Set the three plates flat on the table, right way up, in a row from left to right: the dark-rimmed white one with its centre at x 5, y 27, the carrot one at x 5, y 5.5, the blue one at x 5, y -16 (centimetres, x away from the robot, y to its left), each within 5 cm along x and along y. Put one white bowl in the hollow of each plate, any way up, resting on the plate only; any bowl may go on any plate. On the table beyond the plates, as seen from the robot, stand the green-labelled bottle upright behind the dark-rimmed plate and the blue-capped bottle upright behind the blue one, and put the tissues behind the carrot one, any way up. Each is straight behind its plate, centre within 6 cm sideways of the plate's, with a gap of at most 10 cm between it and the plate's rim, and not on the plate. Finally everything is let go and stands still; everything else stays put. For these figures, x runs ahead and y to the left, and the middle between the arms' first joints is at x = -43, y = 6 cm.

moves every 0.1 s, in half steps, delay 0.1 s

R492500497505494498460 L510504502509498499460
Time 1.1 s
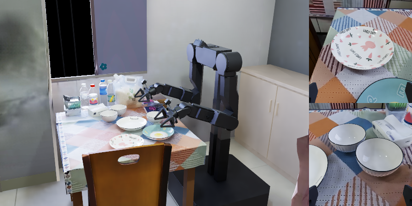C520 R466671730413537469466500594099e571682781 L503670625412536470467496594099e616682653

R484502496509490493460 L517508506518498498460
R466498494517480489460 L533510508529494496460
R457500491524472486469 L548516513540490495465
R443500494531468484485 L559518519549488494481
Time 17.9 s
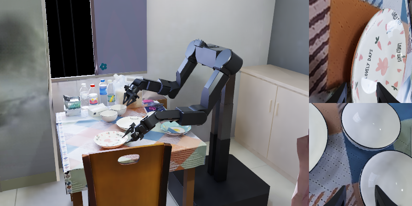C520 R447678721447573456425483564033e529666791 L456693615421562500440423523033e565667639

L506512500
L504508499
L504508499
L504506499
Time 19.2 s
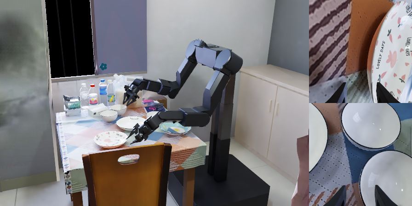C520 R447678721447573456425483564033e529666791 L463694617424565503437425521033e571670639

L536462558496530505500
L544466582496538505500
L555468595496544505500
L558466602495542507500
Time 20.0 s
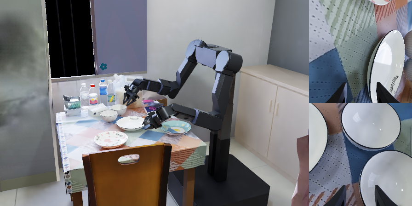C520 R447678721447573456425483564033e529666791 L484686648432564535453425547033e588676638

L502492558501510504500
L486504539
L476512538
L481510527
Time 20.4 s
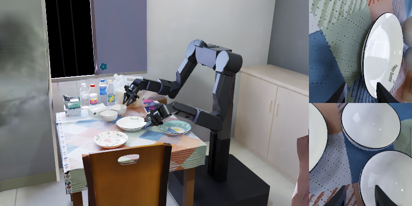C520 R447678721447573456425483564033e529666791 L485686655433564538457425550033e589677639

L489502517
L491492514
L491490514
L491490514
L491492514
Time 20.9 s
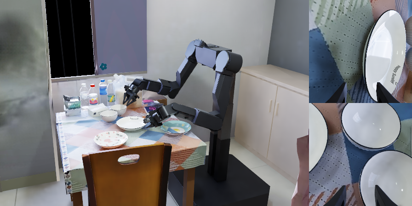C520 R447678721447573456425483564033e529666791 L484688656433564538457425550033e589677641

L492492510
L494494504
L496494501
L497496501
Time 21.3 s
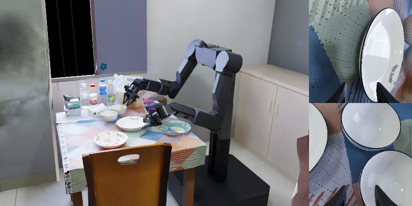C520 R447678721447573456425483564033e529666791 L483687657433563539457424550033e588677642

hold
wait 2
L493508506
L487516512
L478530520
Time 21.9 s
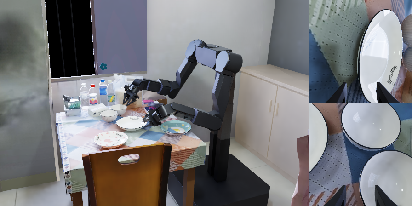C520 R447678721447573456425483564033e529666791 L482688658433563539458424550033e587677642

L471536521
L472536518
L476532514
L484524509
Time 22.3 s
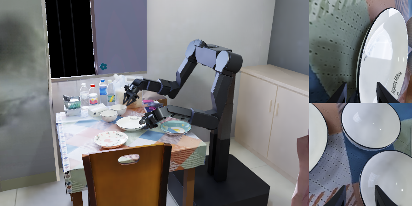C520 R447678721447573456425483564033e529666791 L476694662432563538458424550033e584677645

L489518507
L494508504500500500467
L497504501500500500467
L500500500500500500481
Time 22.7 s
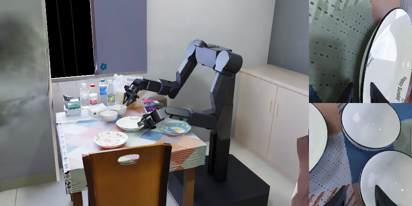C520 R447678721447573456425483564033e529666791 L475696663433563538458425550011e582677646

hold
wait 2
L498490495
L496480488
L489462477
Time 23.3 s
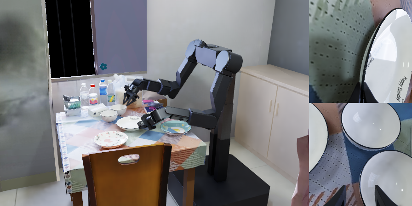C520 R447678721447573456425483564033e529666791 L475696663433564538457425550003e582677646

L485448467
L481440465498500506497
L481438463497500509497
L491456473495500507497
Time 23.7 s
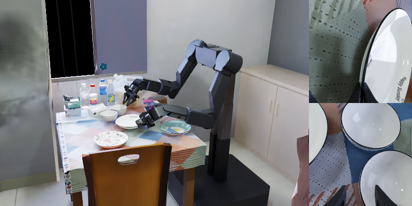C520 R447678721447573456425483564033e529666791 L473691661435565540456425549003e578675644

L495472483498500506497
L497480486498500506497
L497480484498498506497
L497480486
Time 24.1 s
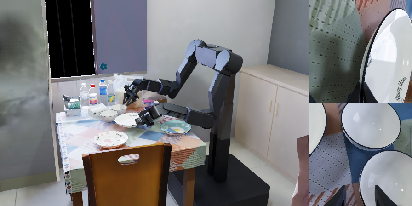C520 R447678721447573456425483564033e529666791 L472689660435565540456425550003e577674643

L498480487
L498482489
L497488490
L498492495
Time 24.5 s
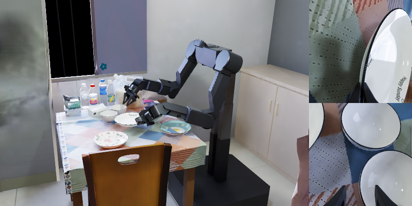C520 R447678721447573456425483564033e529666791 L472687659434564539457425550003e578674642

L499496497
hold
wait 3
L510498489500494500497
L523496479500488500497
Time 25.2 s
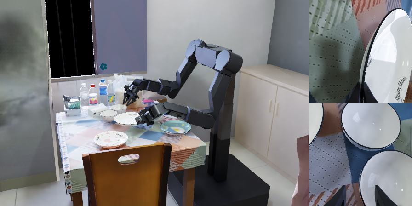C520 R447678721447573456425483564033e529666791 L472687658433564539457425550003e578674642

L545496459498480499497
L563504449498472499497
L583504437500464500497
L592496429501458498497
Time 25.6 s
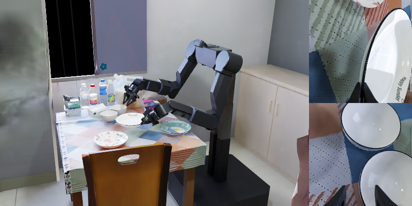C520 R447678721447573456425483564033e529666791 L480684649428563527450424542003e585677643

L594488424500456500497
L590482422499458504497
L594488424497458501497
L595496426498458499497
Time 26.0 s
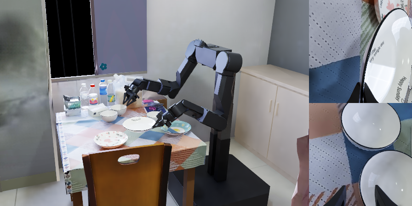C520 R447678721447573456425483564033e529666791 L497682633423563504439424524003e599681647

L580512444500470500497
L568528459500480500497
L558550476501490496497
L548564490503496497497
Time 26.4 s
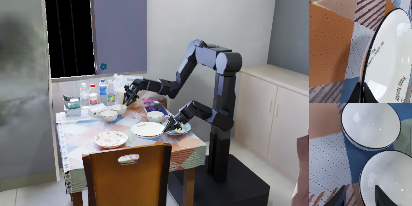C520 R447678721447573456425483564033e529666791 L511683620423562487437424514003e610682651

L532562501504498495497
L522562504505498491497
L509550512504500495497
L508548514506500496497
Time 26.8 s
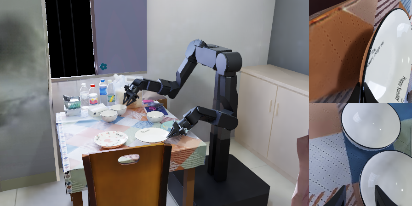C520 R447678721447573456425483564033e529666791 L516690617423562486436424514003e616682655

L510542514506500496531
L510532512504498495531
L512528515507498494523
L509528516507500494505
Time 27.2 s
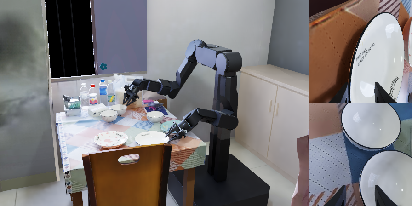C520 R447678721447573456425483564033e529666791 L516692617422561485437423514030e617682656

L510528514505500493500
L510528514505500493500
L510526514505500493500
L507518509
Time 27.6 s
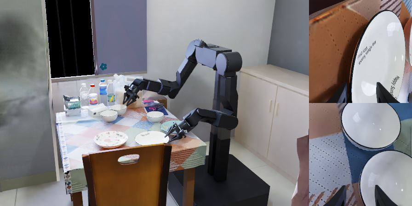C520 R447678721447573456425483564033e529666791 L516693618422561486437423513032e617682656

L504512506
L501508503
L502506501
L502504501
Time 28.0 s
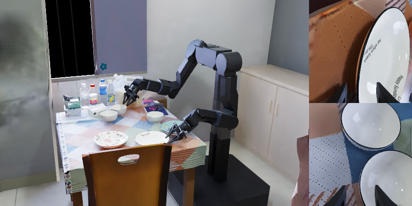C520 R447678721447573456425483564033e529666791 L517694618423563486436424512032e618682657

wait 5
L512490502
L526480505
L540462513495506502500
L544440518488512504500
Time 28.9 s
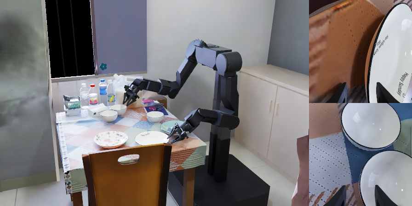C520 R447678721447573456425483564033e529666791 L520695620425565488434425510032e620682657

L539434533478522501500
L527430542471530502500
L504436565467540503500
L490444579464546500500
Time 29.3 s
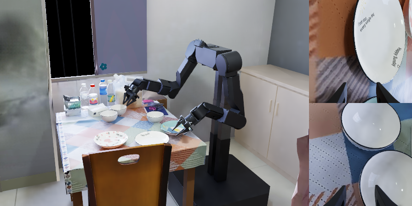C520 R447678721447573456425483564033e529666791 L527686628424565491436429530032e628680653

L467452596462552499500
L453456600460554500500
L437458603463556501500
L436462598461554501500
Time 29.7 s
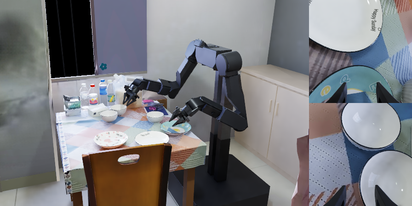C520 R447678721447573456425483564033e529666791 L521680648426567501451444567032e623678642

L437470596460552498500
L438480599462554494500
L442482588463548495500e389486483
L444484582467542498500e393484495
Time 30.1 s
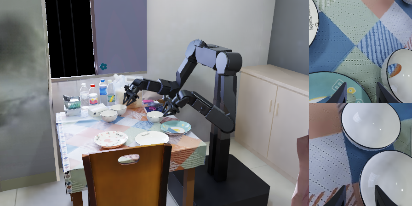C520 R447678721447573456425483564033e529666791 L510674668429570509480468593032e603677634

L454500568479530499500
L461510549485522499500
L475526521492508499500
L480530508
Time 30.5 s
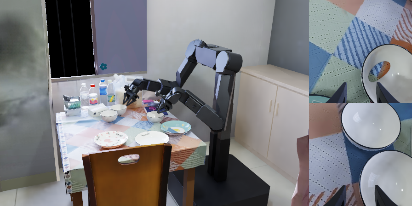C520 R447678721447573456425483564033e529666791 L502676681433573512499483598032e590675634

L490520505
L497508503
hold
hold
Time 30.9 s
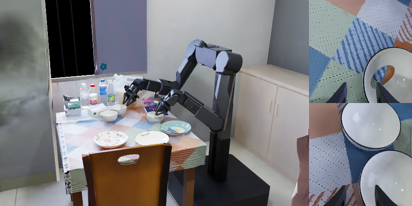C520 R447678721447573456425483564033e529666791 L501678681432573511498484599032e589675635

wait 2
L500512506
L497524508
L497546509
L494556511
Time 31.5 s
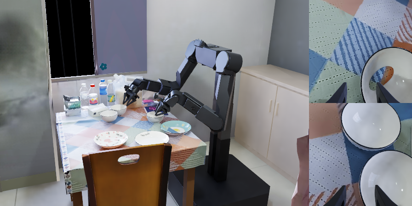C520 R447678721447573456425483564033e529666791 L500681682431572512499483599032e590676636

L493554508
L493548506
L492532504
L497524503
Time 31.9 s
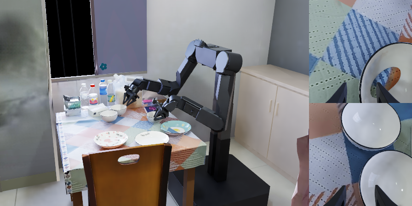C520 R447678721447573456425483564033e529666791 L498689684432572512499483599032e591677638

L499512502501500498467
L502506501501502498467
L501502498500500500482
L499502496500500500494
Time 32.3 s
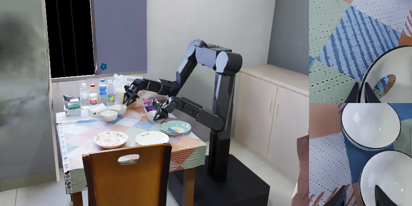C520 R447678721447573456425483564033e529666791 L498691684432572512500483599007e591677638

L501502496498500499494
L501502496498500499494
L497492490
L495482483
L486464469
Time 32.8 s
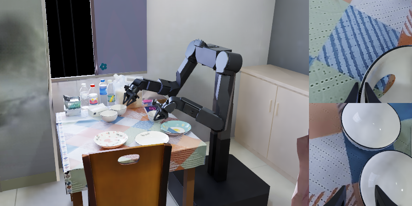C520 R447678721447573456425483564033e529666791 L498691685433573513500483598007e591677638

L479446458
L471430445497498508494
L466420441498498510494
L472430454499498508494
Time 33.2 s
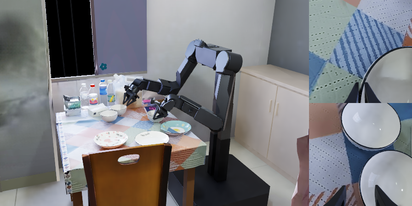C520 R447678721447573456425483564033e529666791 L496686679436576514500482598006e588675634

L478442462499498508494
L487462476499498508494
L492472482497498508494
L494478487
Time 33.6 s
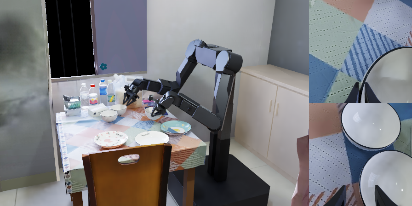C520 R447678721447573456425483564033e529666791 L494680675435575514500482598006e585672631

L493478489498500506494
L493478489498500506494
L492478486498500506494
L493482489
L496490492
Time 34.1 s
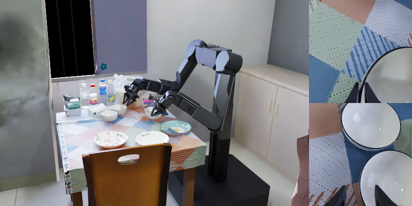C520 R447678721447573456425483564033e529666791 L493678674434574513500483598006e585672630

L499496497
hold
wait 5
L499500485
L501502468
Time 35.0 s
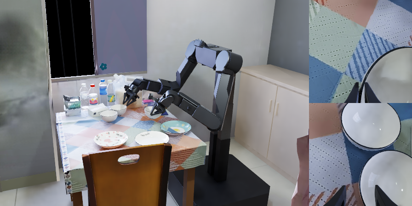C520 R447678721447573456425483564033e529666791 L493678673434574513500483598006e585671629

L501502434
L500504413
L500504385
L499506370
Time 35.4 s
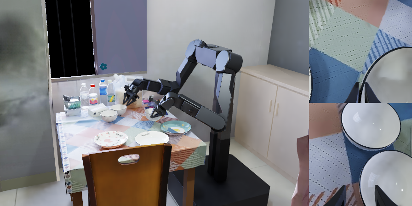C520 R447678721447573456425483564033e529666791 L493677661433573515502482598006e590668621

L498512359496494499494
L498518354497492497494
L499518357497494497494
L499516357497494497494
